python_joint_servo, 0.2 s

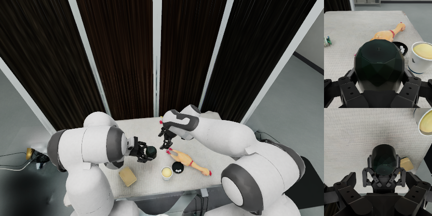R joints 7 -3 19 -138 48 135 29, 425 48 228, -7 53 -85, -99 -13 0, 85. L joints 9 10 -4 -150 -81 120 111, 405 110 115, 12 -85 -51, -99 -15 1, 70. Camera -117 54 1071, 71 -1 -71, 2 -100 3
right.servo_j([0.121, -0.055, 0.324, -2.406, 0.832, 2.357, 0.499])
right.gripper.move(0.085)
left.servo_j([0.163, 0.175, -0.076, -2.613, -1.407, 2.101, 1.931])
left.gripper.move(0.070)

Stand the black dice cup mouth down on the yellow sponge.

right.servo_j([0.092, -0.127, 0.292, -2.470, 0.779, 2.322, 0.487])
left.servo_j([0.225, 0.147, -0.018, -2.673, -1.317, 2.043, 1.993])
left.gripper.move(0.035)
